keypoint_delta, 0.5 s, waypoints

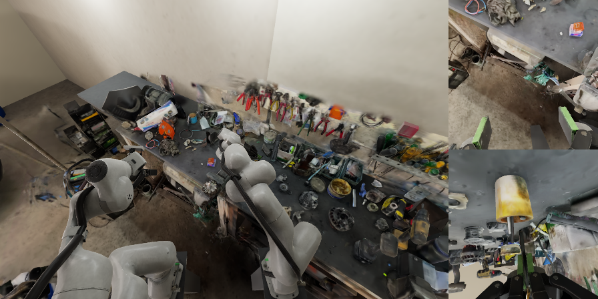R 225 1034 758, 79 59 -18, 22 0 98, 6. L -406 753 465, -2 86 50, 100 1 3, 88. Camera 1152, -2 78 63, 100 2 0

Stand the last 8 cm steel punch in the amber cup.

R501507503503496503501496491
